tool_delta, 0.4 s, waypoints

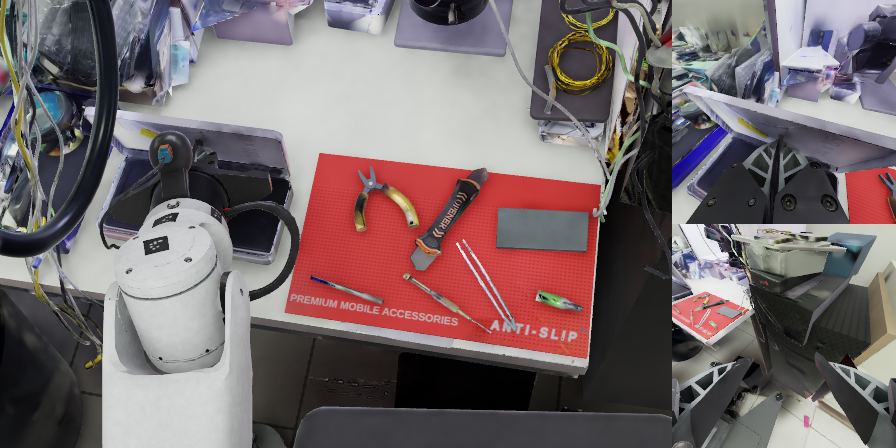R 424 709 209, -26 58 77, 94 -2 34, 82. L -224 767 472, -13 52 84, 99 0 15, 0. Camera 856, -9 89 44, 99 10 0

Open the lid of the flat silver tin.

L506510521500501500500
